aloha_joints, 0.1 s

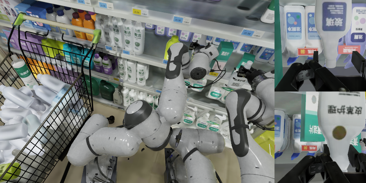R joints -5 -78 -43 -162 -22 153 -24, 317 -517 506, 91 -12 -41, 13 99 0, 38. L joints 68 -53 -98 -101 13 181 -67, 559 -359 473, 93 -31 -21, 32 95 0, 66. Camera -311 16 1141, 60 1 -80, 2 -100 0
[1.192, -0.918, -1.703, -1.765, 0.226, 3.165, -1.175, 0.74, -0.095, -1.366, -0.758, -2.830, -0.376, 2.662, -0.424, 0.43]

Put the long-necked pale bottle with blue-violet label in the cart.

[1.264, -0.949, -1.736, -1.692, 0.213, 3.153, -1.189, 0.74, -0.095, -1.366, -0.758, -2.830, -0.376, 2.662, -0.424, 0.00]
